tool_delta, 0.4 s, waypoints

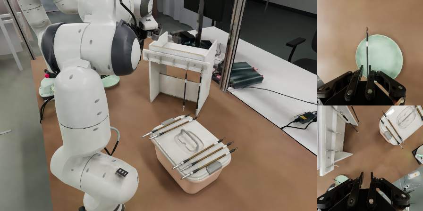R -101 480 962, -12 99 2, -16 0 -99, 28. L -410 802 1377, -25 90 35, 64 43 -64, 23. Camera 878, 0 62 79, 100 1 0

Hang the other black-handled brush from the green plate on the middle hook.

R500500500500500500501 L497502539499497499499
